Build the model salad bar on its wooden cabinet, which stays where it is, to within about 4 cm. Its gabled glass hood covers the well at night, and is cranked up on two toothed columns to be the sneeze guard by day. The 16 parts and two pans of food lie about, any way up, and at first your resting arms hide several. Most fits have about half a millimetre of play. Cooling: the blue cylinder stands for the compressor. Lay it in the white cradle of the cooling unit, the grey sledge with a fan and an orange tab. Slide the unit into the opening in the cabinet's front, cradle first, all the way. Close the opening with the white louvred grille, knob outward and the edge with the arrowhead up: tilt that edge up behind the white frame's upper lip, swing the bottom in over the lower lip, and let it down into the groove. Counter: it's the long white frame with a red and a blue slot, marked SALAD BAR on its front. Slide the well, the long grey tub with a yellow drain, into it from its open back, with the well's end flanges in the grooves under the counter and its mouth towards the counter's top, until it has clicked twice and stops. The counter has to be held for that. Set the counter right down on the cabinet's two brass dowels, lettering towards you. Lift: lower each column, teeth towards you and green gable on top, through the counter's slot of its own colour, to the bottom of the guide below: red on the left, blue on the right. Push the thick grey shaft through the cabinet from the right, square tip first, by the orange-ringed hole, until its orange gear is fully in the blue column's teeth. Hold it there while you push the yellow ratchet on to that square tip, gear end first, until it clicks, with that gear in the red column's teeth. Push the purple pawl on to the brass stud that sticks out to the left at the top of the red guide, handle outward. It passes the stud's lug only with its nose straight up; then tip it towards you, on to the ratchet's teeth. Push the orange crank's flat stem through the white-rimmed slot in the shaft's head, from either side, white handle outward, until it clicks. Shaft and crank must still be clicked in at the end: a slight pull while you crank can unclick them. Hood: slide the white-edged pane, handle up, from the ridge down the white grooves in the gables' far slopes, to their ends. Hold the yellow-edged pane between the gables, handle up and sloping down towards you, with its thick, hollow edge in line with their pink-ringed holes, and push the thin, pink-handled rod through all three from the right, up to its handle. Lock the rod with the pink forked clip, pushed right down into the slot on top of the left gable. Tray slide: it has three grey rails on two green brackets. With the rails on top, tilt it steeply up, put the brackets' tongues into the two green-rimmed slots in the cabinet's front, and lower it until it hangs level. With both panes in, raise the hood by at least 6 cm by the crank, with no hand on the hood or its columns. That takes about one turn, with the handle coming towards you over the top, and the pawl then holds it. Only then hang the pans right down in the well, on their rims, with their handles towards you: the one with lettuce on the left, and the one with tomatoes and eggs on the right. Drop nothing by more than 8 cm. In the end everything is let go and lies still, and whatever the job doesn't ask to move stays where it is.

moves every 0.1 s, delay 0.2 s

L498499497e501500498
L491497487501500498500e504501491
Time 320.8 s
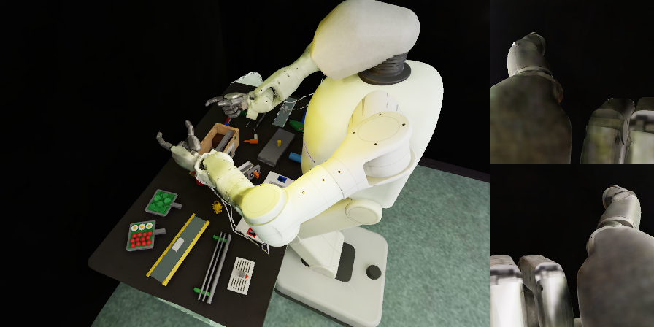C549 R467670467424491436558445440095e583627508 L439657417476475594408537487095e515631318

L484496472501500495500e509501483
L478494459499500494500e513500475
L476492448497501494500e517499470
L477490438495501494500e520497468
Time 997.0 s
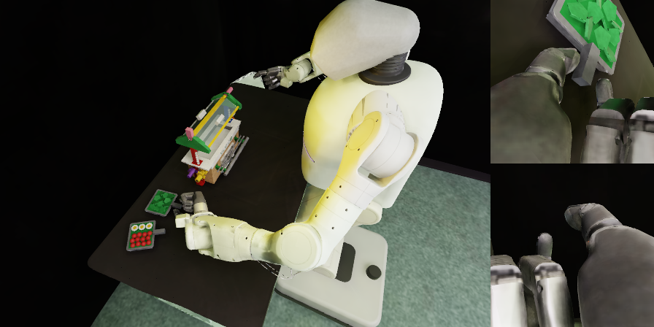C549 R512671531403504477512425435026e631614516 L438709371411534530530493595032e536651309

L497502501
L498502502
L498501502
L498501501
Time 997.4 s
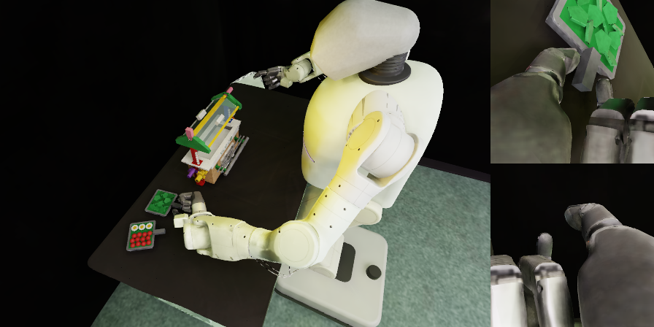C549 R512671531403504477512425435026e631614516 L436710372411534530530493595031e535651310

L499502501499500500486
L500503502499500500486e496497500
L500503502e496497500
L499501499500500500485
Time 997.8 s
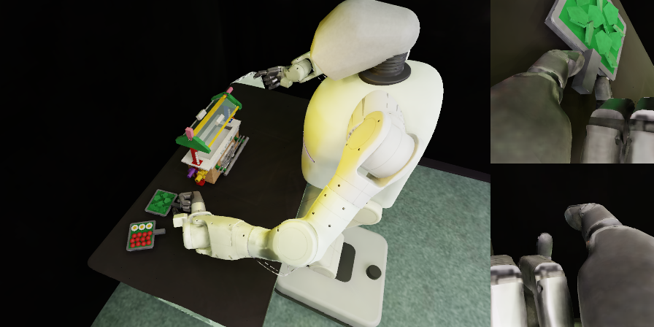C549 R512671531403504477512425435026e631614516 L436710372411534530530494595019e534651311

L500500499500500500484
L501501500500500500491
L500501500500500500491
L500501499500500500491
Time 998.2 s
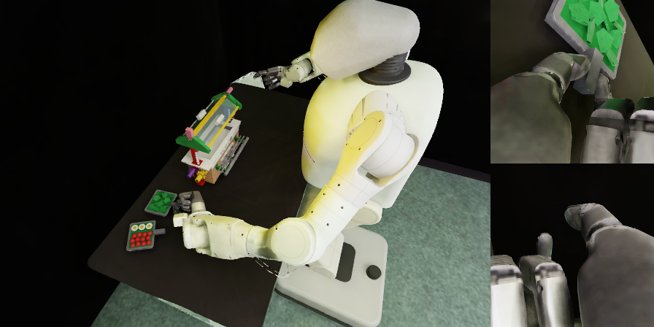C549 R512671531403504477512425435026e631614516 L436710373411534530530494595012e533650311

hold
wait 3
L501497500
L500493500
L499483500
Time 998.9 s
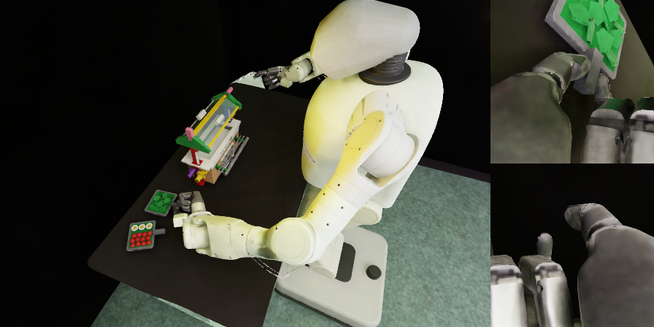C549 R512671531403504477512425435026e631614516 L436710373411534531530493595012e533650311

L500476500
L500485499
L500496499
hold
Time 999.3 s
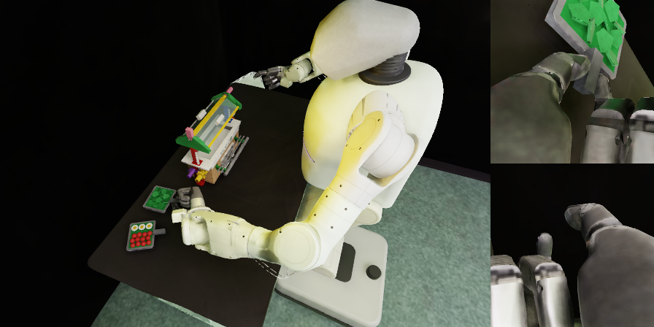C549 R512671531403504477512425435026e631614516 L436704373411534531530494595012e534648308

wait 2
L499497498e500498498
L500491493500500502491e502494491
L502482488500500505491e504488483
L505475483500499506491e507482475
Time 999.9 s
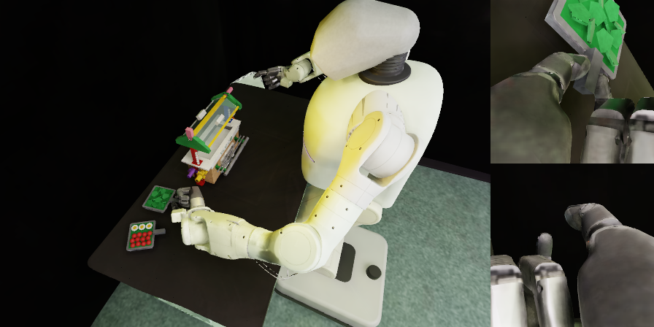C549 R512671531403504477512425435026e631614516 L436702372411533531530494595012e535647306

L509469481500499507491e509475470
L515465482500500507491e511468468
L522464483500501506491e512462467
L529465486499502505491e513456469
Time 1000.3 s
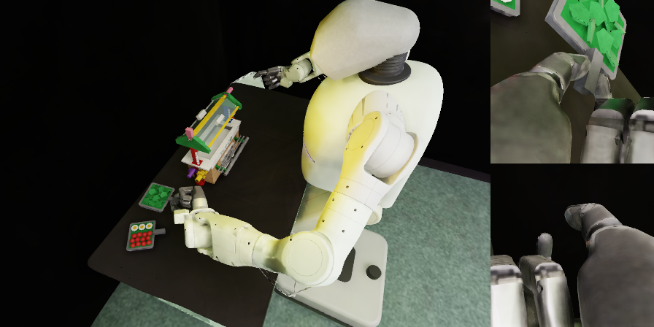C549 R512671531403504477512425435026e631614516 L439690366408524530530496595012e538638295

L535467489499502504491e514451472
L540469493e514448477
L543473496500501500491e513446483
L545478497499501498491e511446489
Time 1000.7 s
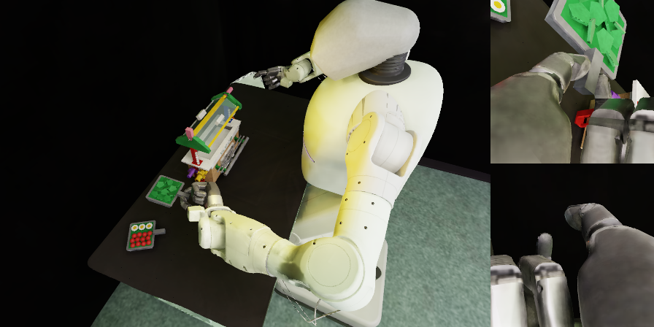C549 R512671531403504477512425435026e631614516 L453675361407518532533498595012e543619283

L543480498499500497491e511448494
L541484499499500497491e508452499
L538489500498500496491e506458503
L530491500498499496491e505466504
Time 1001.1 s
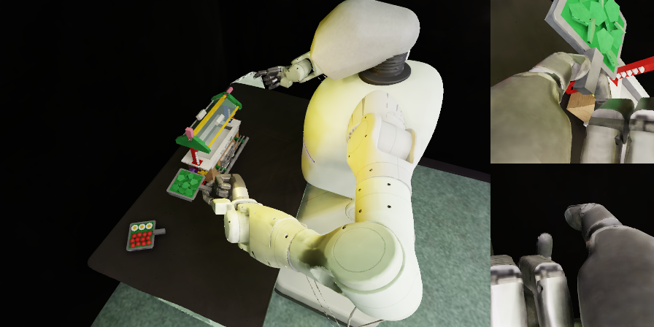C549 R512671531403504477512425435026e631614516 L472666361408521533533497594012e548598279

L522494500e504476504
L513497499e502486503
L505499499e501494501
hold
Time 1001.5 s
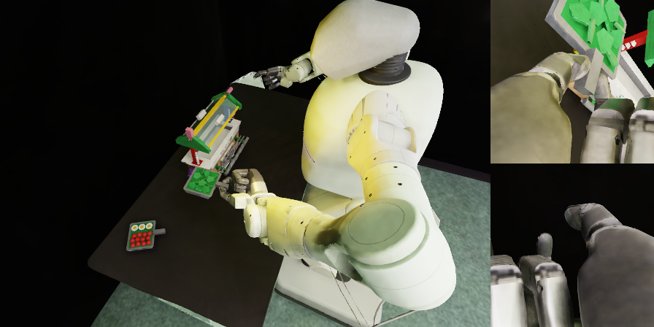C549 R512671531403504477512425435026e631614516 L483662361409526532533498594012e550585280

hold
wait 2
L500501504500500499491e499503499
L502506512500502498491e497512498
L506512524501504497491e494525497
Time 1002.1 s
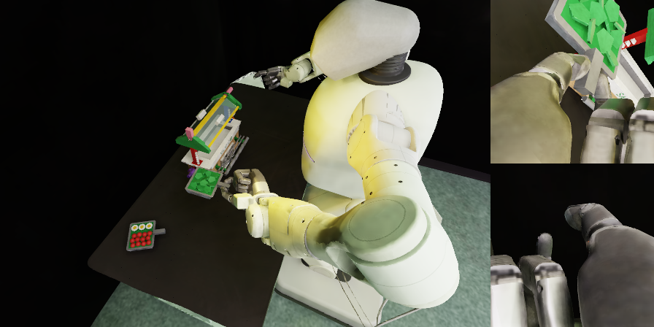C549 R512671531403504477512425435026e631614516 L484662361409526532533498595012e550585280

L508515534501505496491e492537496
L510516542501507495491e493547498
L511514547502507496491e494555501
L510510550502506497491e496561506
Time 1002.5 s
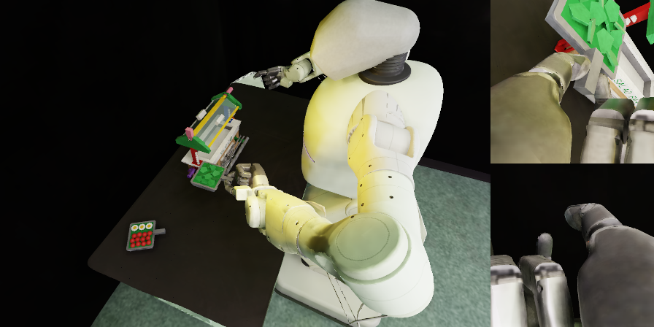C549 R512671531403504477512425435026e631614516 L487668373412530538538495592012e548596279

L508506550502506498491e499564511
L507506544502504498491e505565515
L504501540502502499491e508562520
L501499534e512557524
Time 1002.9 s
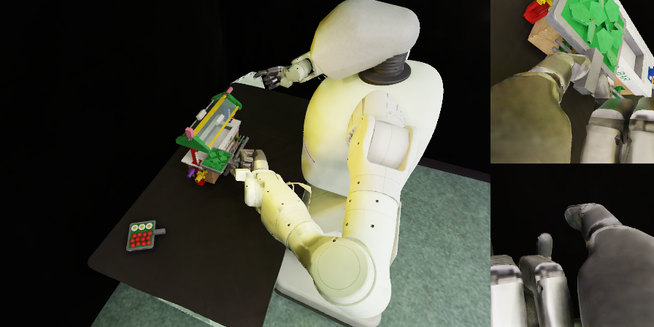C549 R512671531403504477512425435026e631614516 L490672393417533546546492588012e547621282

L499498528501500499491e514551526
L497498521501498498491e514543526
L496498515e513533523
L497499510500498499491e510524518
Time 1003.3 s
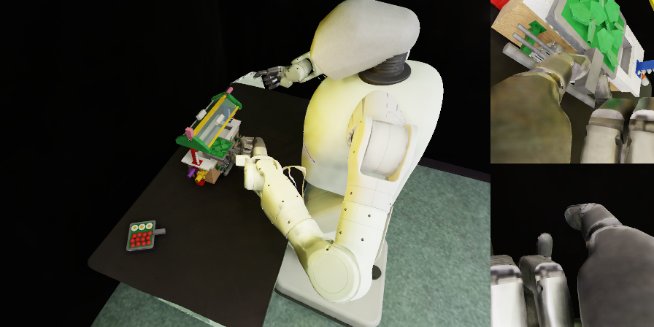C549 R512671531403504477512425435026e631614516 L490671406418533547546491588012e551644291

L498500505e506514511
L499500502e503505504
hold
hold
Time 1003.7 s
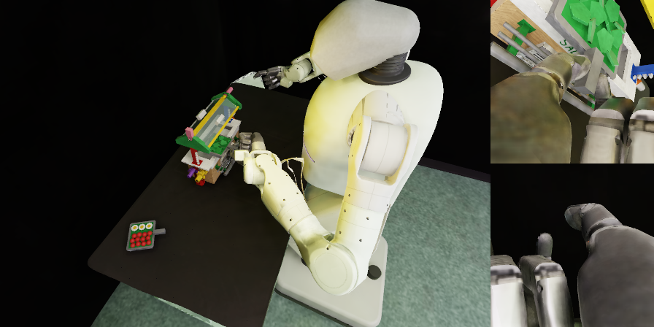C549 R512671531403504477512425435026e631614516 L489671410417534545544490589012e555653298

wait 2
L495502502
L490503504
L489503505
L492502504
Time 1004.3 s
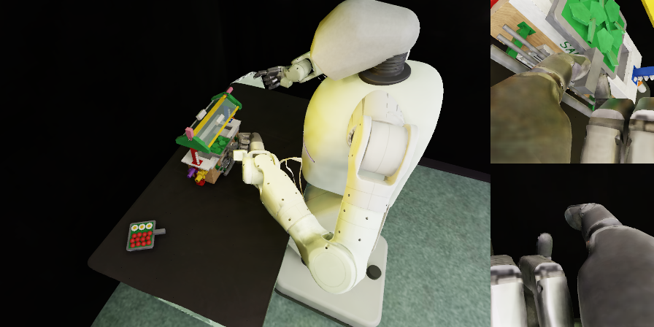C549 R512671531403504477512425435026e631614516 L487672410417534545544490589012e555654299

L493502504
L492502504
L492502503
L494502503
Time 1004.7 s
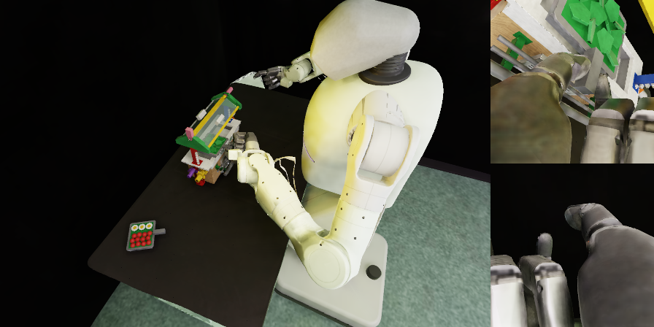C549 R512671531403504477512425435026e631614516 L483673412417534545544490589012e553655302

L494501503
L495501502
L496502502
L496503502
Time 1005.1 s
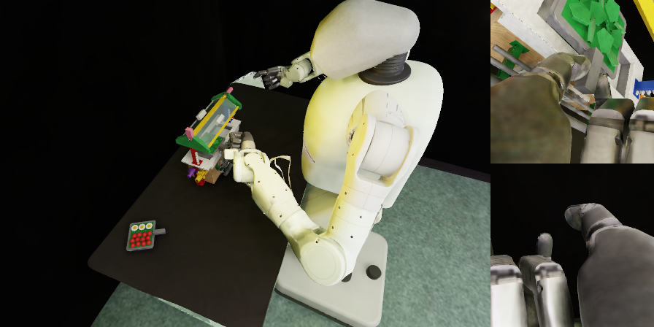C549 R512671531403504477512425435026e631614516 L481673413417534545544490589012e551656304

L497502502
L497502502
L497502502
L497501502
